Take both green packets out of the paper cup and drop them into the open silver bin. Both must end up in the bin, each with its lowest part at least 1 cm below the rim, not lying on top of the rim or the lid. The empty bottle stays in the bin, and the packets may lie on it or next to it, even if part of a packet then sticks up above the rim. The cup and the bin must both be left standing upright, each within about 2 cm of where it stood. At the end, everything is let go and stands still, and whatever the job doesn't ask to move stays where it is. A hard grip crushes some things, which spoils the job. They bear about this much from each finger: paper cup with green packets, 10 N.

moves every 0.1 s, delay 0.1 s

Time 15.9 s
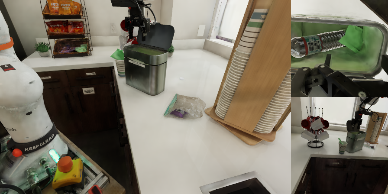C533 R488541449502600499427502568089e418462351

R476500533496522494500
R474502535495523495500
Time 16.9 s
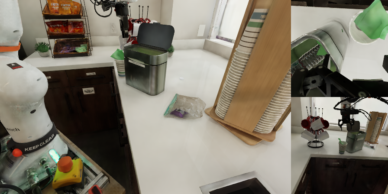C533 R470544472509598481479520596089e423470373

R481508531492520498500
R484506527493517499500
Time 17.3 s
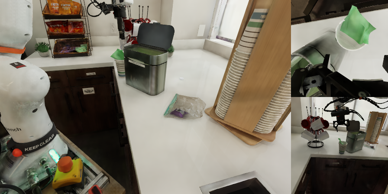C533 R465547480506596474499527596089e426478384

R489502516496509500500
R490501513497507500500
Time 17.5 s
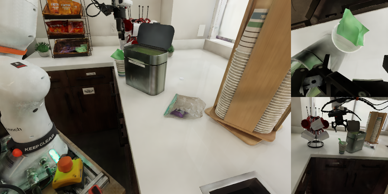C533 R464548482505596472504528596089e426482388

R490501512497506500500
R489501510497506500500
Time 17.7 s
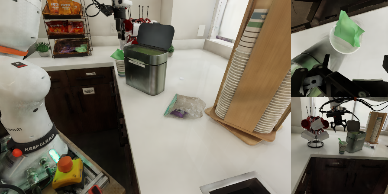C533 R464548484504595470508529595089e427485391

R488501510497505501500
R488501509497504501500
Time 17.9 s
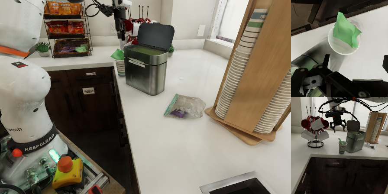C533 R463549484503595469511530595089e427486392

R489500507498503501500
R491499505
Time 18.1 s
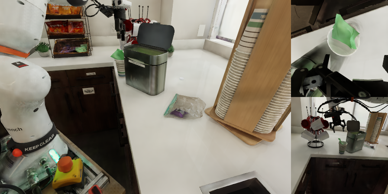C533 R463549485503595468512531594089e428488394

R491498503
R491497501
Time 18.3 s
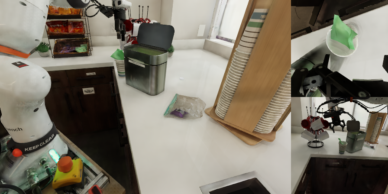C533 R463549486503595468513531594089e428489395

R491497501
R492498501
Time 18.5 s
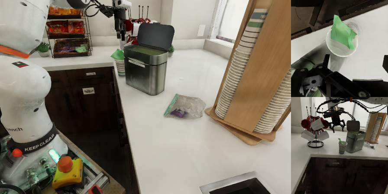C533 R462549486502595468513532594089e427489395

R494500501
R498501500
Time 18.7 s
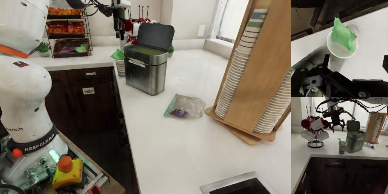C533 R461548486502595468513532594089e427490396

hold
hold
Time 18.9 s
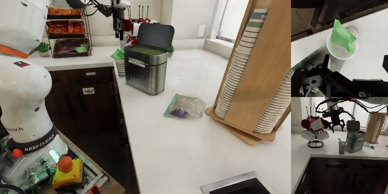C533 R461549486502595467513532594089e426490396

hold
hold
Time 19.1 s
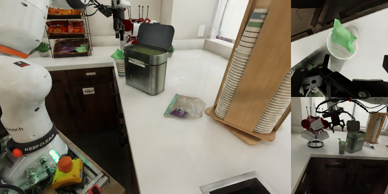C533 R461549486502594467513532594088e426490396

hold
hold
R499510497500499500460
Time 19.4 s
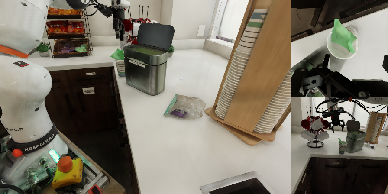C533 R461549486502594467513532594087e427490396

R498520494500498500460
R498529491500498500460
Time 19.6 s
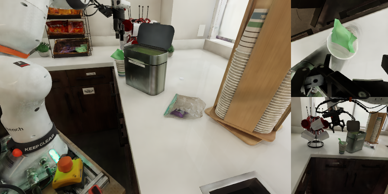C533 R461551486502594467513533594071e426490396

R499532489501498500465
R499527487501498500474
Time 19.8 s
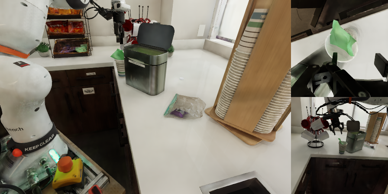C533 R460557486502594466512534593052e426489396

R499520486502499500483
R499511488502499500493
